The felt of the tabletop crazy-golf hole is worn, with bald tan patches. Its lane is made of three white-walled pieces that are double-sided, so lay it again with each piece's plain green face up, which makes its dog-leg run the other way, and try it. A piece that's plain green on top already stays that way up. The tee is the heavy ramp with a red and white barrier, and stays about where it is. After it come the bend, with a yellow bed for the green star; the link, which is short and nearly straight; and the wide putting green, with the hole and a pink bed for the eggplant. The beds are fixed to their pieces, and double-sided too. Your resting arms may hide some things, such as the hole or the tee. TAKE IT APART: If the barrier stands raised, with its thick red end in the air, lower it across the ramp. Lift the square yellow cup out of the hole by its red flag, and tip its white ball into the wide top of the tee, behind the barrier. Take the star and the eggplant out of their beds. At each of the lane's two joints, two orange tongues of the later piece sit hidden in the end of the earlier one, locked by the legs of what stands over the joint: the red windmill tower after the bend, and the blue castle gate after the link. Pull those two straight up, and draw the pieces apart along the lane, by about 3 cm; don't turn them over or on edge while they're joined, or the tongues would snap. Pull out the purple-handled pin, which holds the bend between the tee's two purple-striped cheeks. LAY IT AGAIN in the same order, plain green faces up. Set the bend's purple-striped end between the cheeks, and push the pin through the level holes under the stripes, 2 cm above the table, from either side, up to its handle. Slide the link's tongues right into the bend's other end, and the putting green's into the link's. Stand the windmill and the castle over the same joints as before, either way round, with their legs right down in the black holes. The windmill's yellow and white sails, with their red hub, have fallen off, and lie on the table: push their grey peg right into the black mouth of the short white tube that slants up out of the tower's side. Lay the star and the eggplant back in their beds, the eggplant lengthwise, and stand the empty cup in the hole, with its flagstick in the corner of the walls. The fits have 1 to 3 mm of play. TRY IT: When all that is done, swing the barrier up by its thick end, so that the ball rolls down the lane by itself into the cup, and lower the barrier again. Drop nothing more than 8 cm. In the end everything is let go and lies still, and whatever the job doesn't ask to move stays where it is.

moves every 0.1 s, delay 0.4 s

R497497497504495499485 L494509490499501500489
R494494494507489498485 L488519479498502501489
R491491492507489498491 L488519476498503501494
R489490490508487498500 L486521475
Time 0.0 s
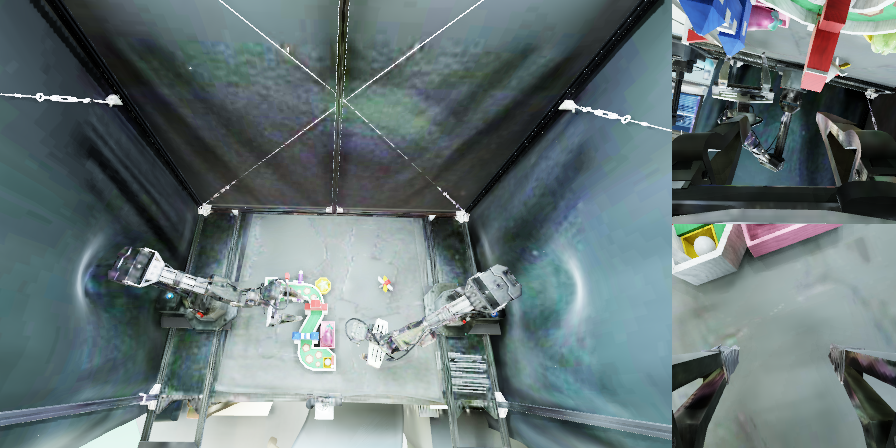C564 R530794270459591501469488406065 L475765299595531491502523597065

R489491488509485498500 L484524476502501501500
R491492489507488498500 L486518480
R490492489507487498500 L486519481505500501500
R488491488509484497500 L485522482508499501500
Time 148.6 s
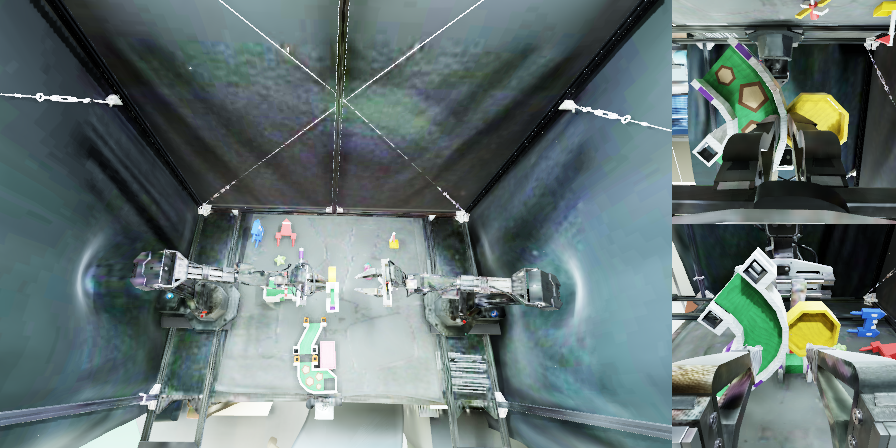C564 R520747315402518503497501400031 L500753315598520497503500600006

R491515500499498496500
R490517501498499495500
R489517501498499495500
R489516502498499495500
R489517503498499495500
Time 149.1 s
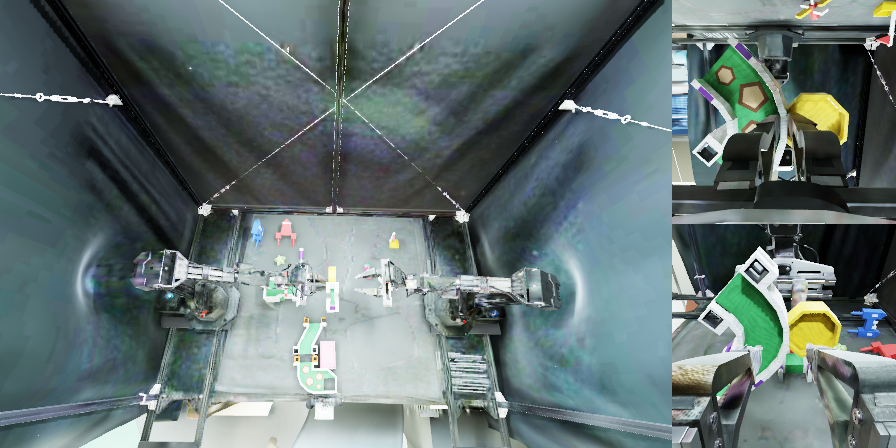C564 R519747314402519502498501400031 L500753315598520497503500600006

R489517503499499495500
R489516503499499495500
R489517502498498495500
R491516502498499495500
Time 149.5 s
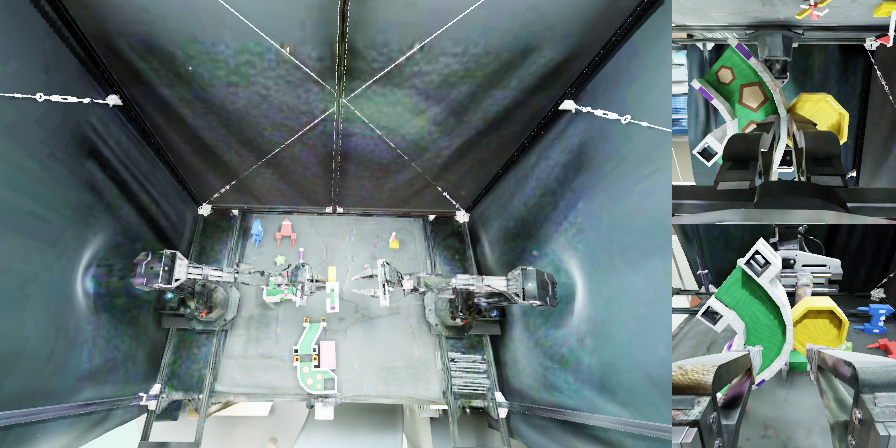C564 R517749314402521500500500400031 L500753315598520497503500600006

R490514502498500496500
R489513501499500497500
R488514501499500497500
R488513500
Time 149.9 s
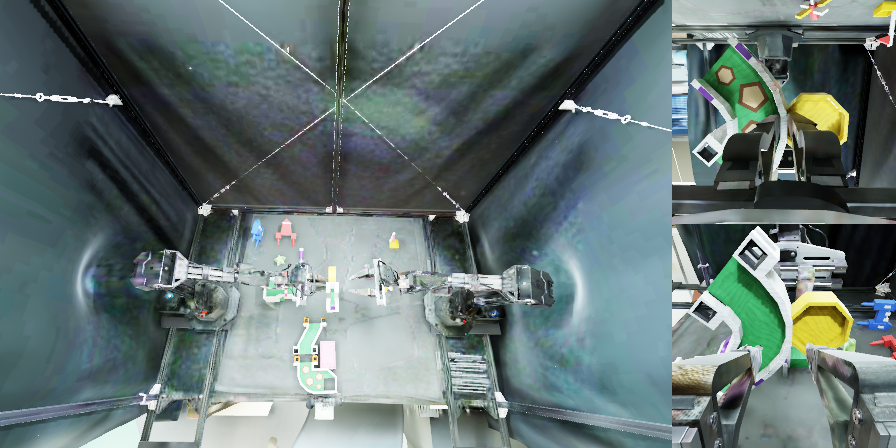C564 R515751315403524498502500400031 L500753315598520497503500600006

R488514499499499497500
R488513497499499498500
R487513496
R487513496498499498500
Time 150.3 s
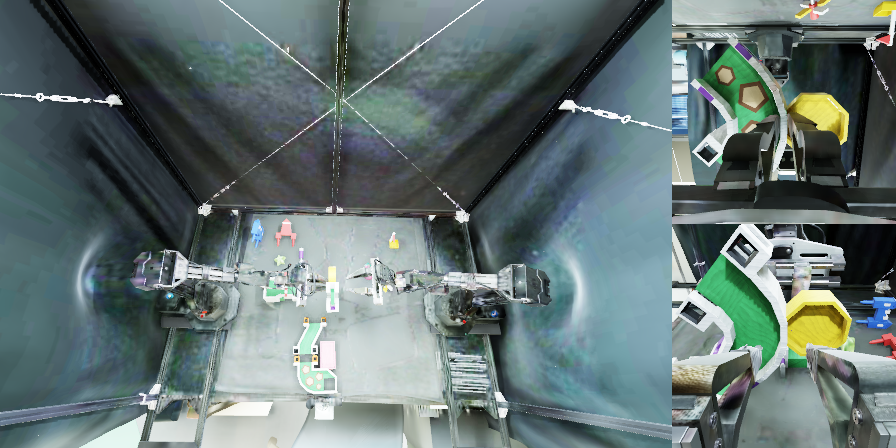C564 R512752316403525499501500400031 L500753315598520497503500600006

R487514495498498497500
R488513496499499497500
R488514496499499497500
R488514496
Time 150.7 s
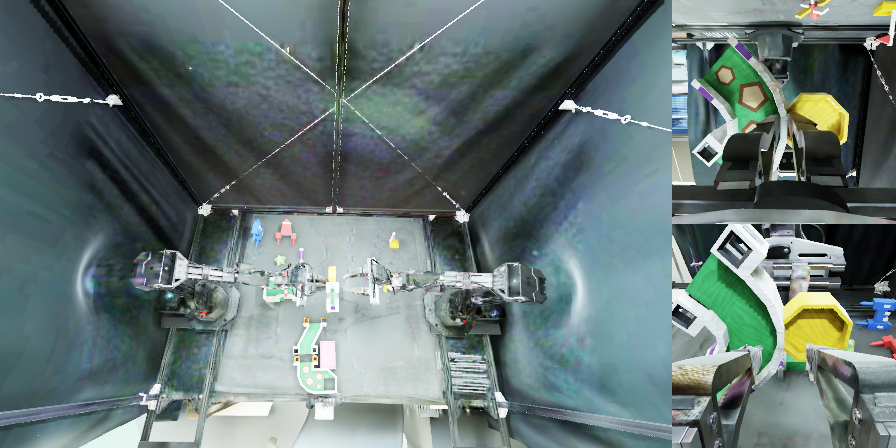C564 R510753316403524500500500400031 L500753315598520497503500600006

R488514497
R488514497
R490514497
R493512496
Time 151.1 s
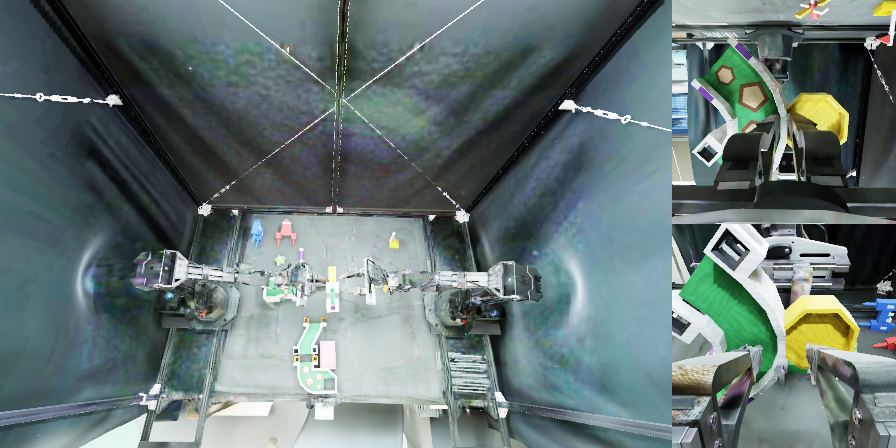C564 R507753316403525499501499400031 L500753315598520497503500600006

R495511496
R496512496
R496512496
R496512497
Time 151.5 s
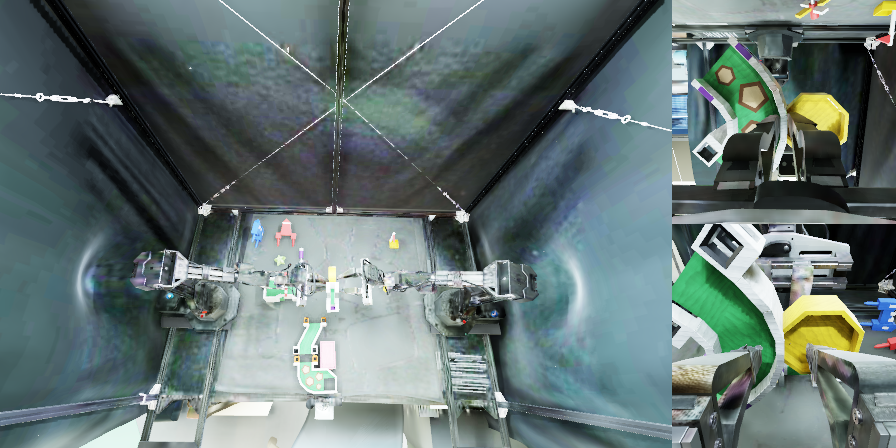C564 R504754316403525499500499400031 L500753315598520497503500600006

R496512496
R496511497
R496511496
R496512496
R496512496
R496511496
R496512496
R496512496
R496511496
R496512497
R496511497
R496511496
R496511497
R496511496
R496512496
R496512496
R496512497
R496511496
R496512496
R496512496
R498509497499499498469
R499505497500499499469
R499505498500499499482
R499506498499500499495
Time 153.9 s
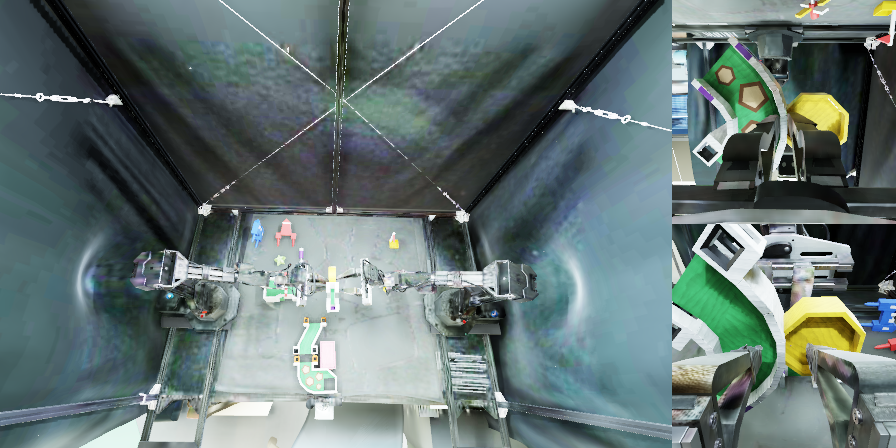C564 R504754316403525499500499400031 L500753315598520497503500600006

R498507499499500499495
R498507499499500499495
R499507499
R499507499
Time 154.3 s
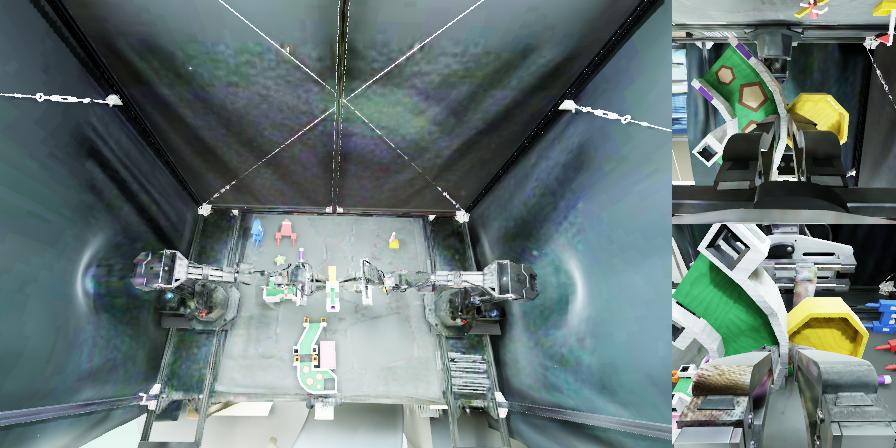C564 R504754316403525499501500400006 L500753316598520497503500600006

R498506499
R498506499
R498506498
R499507499
R498506499
R499507498
R499507499
R499507499
R498506499
R499507499
R498506499
R498506499
R498506499
R498507498
R499507499
R498507498
R498506498
R499507499
R498506499
R498506499
R498506499
R498506499
R499507499
R498506498 L500500500500500500526
R498506499 L500500500500500500526
R498507498 L500500500500500500519
R498507499
R498508499 L492498501
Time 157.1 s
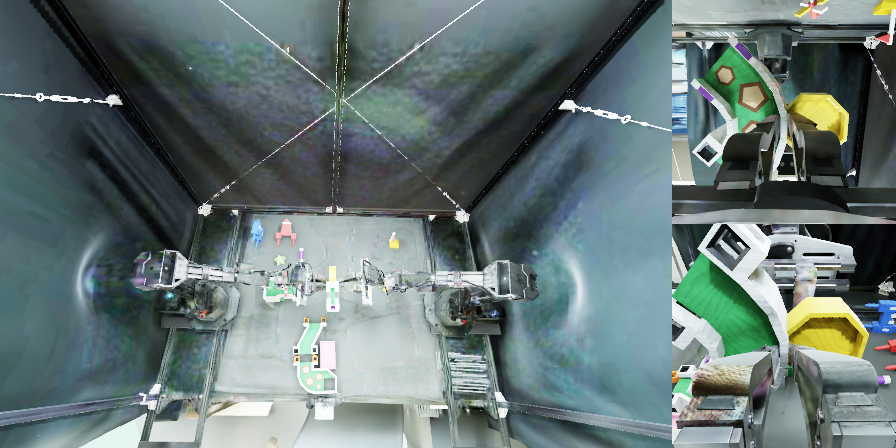C564 R504754316403525499501500400006 L500753316598520497503500600008

R498507499 L484498502
R499508499 L474496502
R498507498 L468493503
R498507499 L470500510497494505500
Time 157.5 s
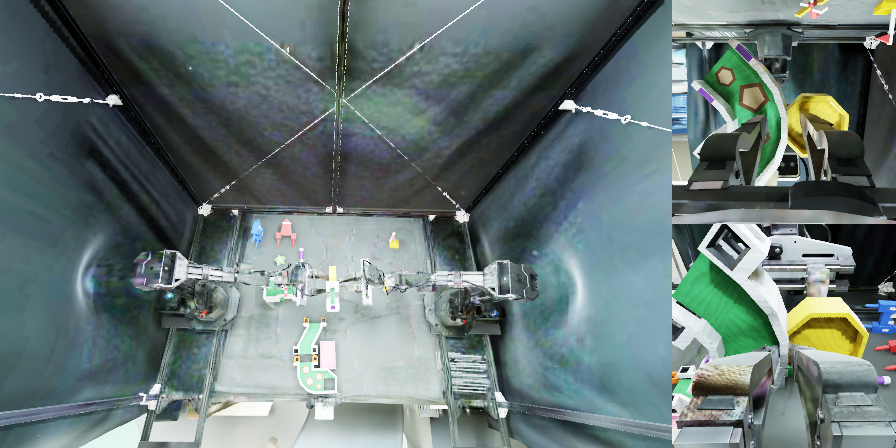C564 R504753316403525499501500400006 L500753316598520497503500600030

R499508499 L476508517494490510500
R498508499 L484513520491488513500
R498507499 L490512523490487513500
R498508499 L493514523490487514500
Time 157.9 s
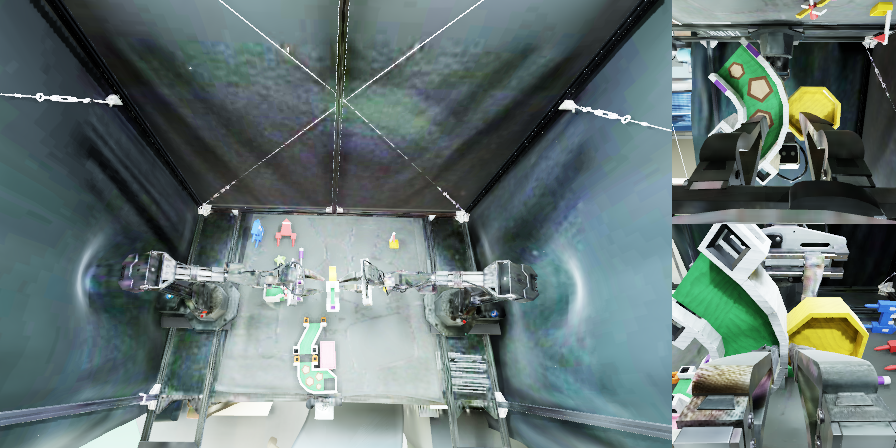C564 R504753316403525499501500400006 L491751316598520497503501600030

R498509498 L495511523489486513500
R498508499 L495511522489486513500
R498507499 L495512521489486513500
R498507499 L496513521489486513500
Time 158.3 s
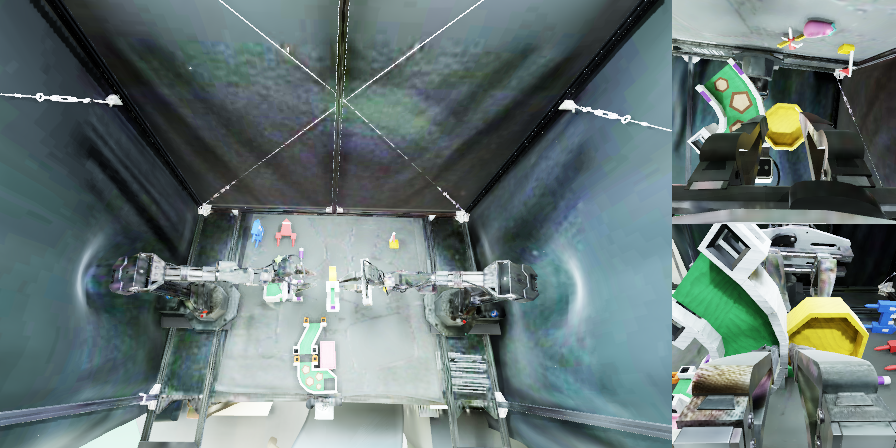C564 R504753316403525499501500400006 L486756322593535508488510599030

R499509499 L496513520490486512500
R498508499 L496513520491486512500
R498507498 L496513520491486512500
R499508499 L496513521491486512500
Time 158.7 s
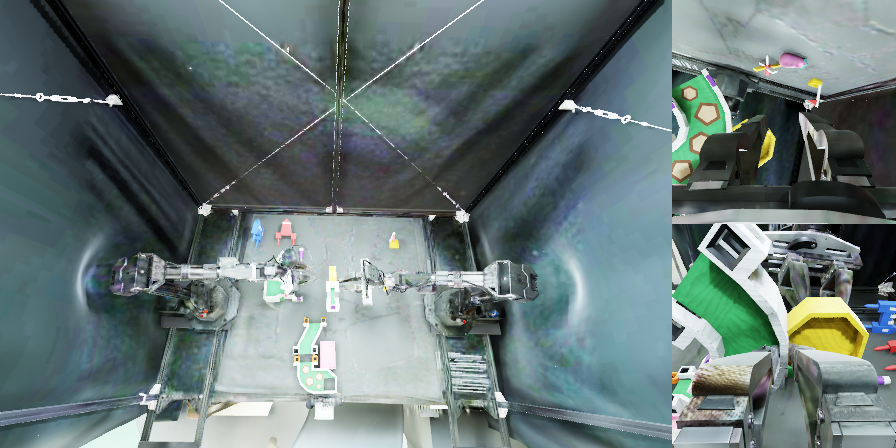C564 R504753316403524499501500400006 L483761329584552516469521593030

R498507499 L496513521490485512500
R498508499 L496513520489485512500
R498508499 L496513519489485511500
R498508498 L495513519489486511500
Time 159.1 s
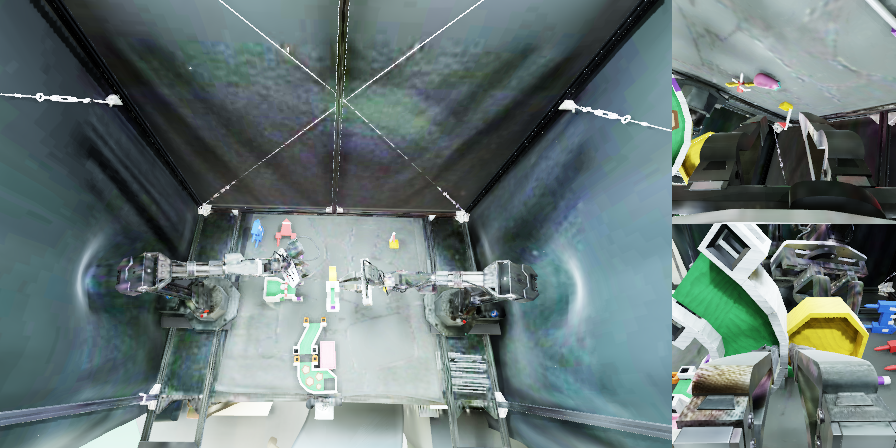C564 R504753316403524499501500400006 L481766335572566522451526583030

R498509499 L495512520489486511500
R498508499 L495513520488485511500
R498508499 L495513520488485510500
R498509499 L496512520488486510500
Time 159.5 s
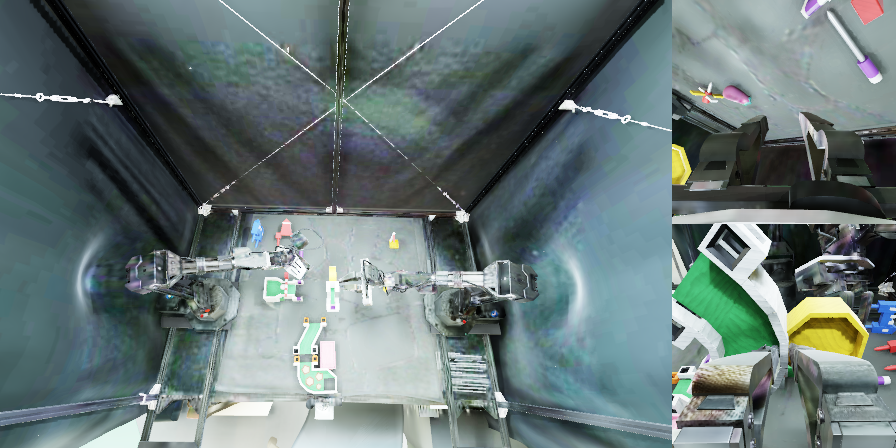C564 R504753316403524499501500400006 L479772341556579524433527569030

R498507499 L495513520487486510500
R498508499 L495513520486486510500
R498509498 L495512520486486510500
R498509498 L494512520486487510500
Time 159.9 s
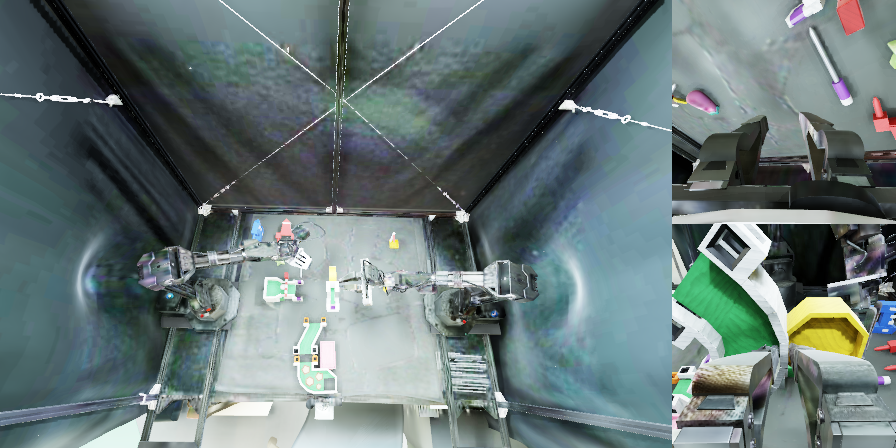C564 R504753316403524499501500400006 L477777347541589520419526552030

R498507499 L495512520486487509500
R498508499 L495512521486487509500
R498508499 L496511521486488509500
R499508499 L494511520485488509500
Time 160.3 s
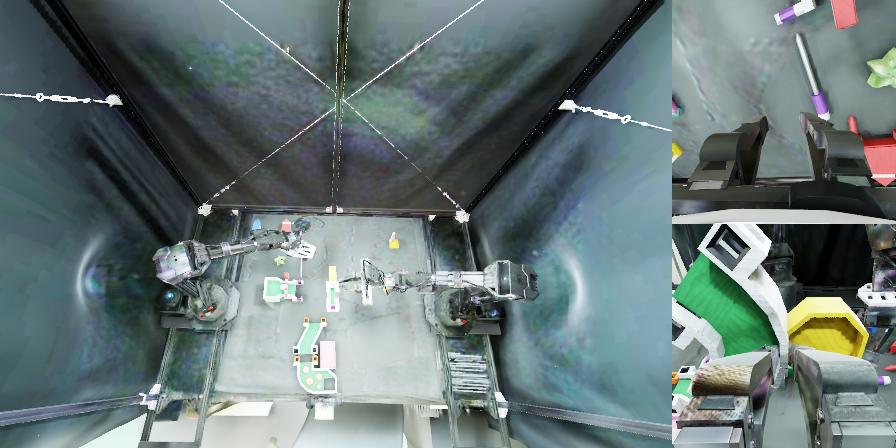C564 R504753316403524499501500400006 L475783354526596510408522534030

R498507499 L494511520484488509500
R498507499 L495510519485489508500
R498509499 L495509518487490507500
R498509499 L496507514490492505500
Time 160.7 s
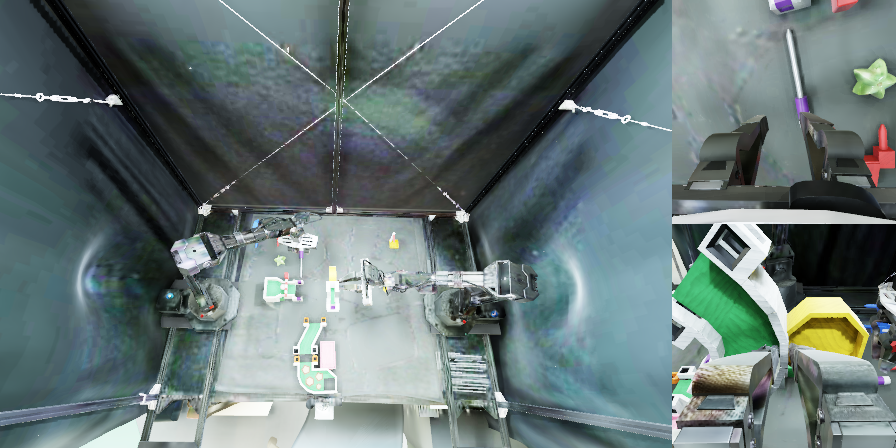C564 R504753316403524499501500400006 L473789360514599495402514516030

R498508499 L498506510493495503500
R498509499 L499505506496497502500
R498508499 L500504504497497501500
R499508498 L500503504498497501500
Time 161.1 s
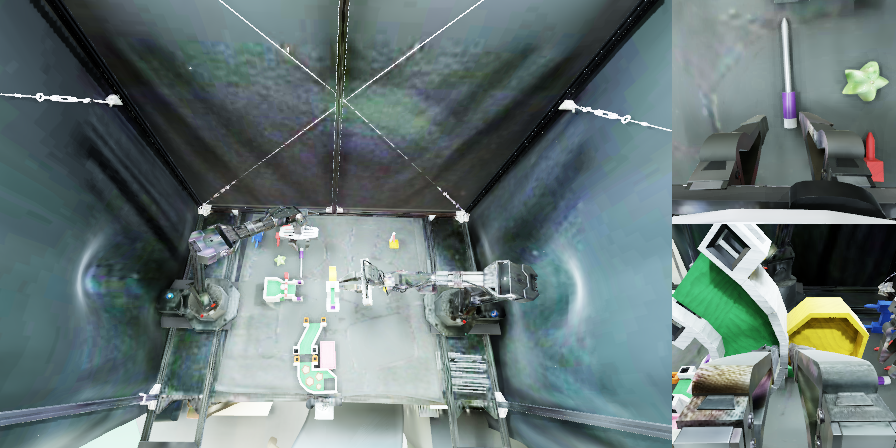C564 R504753316403524499501500400006 L470794366505598479400505502030

R498508499 L499504504498497501500
R498508499 L499504504498498501500
R498508499 L499502504
R498508499 L500498504
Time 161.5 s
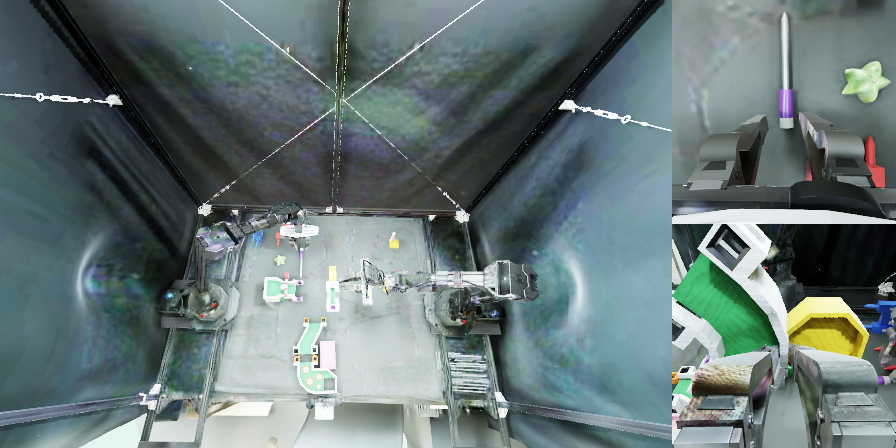C564 R504753316403524499501500400006 L470797367503596473400502498030

R498508499 L500497503
R499508499 L501496503
R499507499 L500496503
R499505499 L500496503
